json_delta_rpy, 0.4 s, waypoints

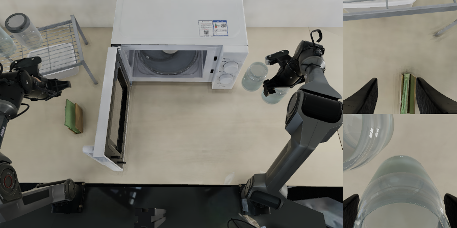R 379 -429 72, 0 0 -100, 35 -94 0, 92. L 316 360 175, 38 10 -92, 22 -98 -2, 41. Camera -47 -48 866, 38 2 -93, 1 -100 -2

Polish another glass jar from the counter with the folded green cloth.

{"right": {"position": {"x": -0.4, "y": 0.9, "z": -0.5}, "rotation": {"roll": 0.3, "pitch": -0.6, "yaw": 0.2}, "grip": 0.49}, "left": {"position": {"x": -38.7, "y": -22.3, "z": -18.1}, "rotation": {"roll": -2.2, "pitch": 7.5, "yaw": -1.6}, "grip": 0.40}}
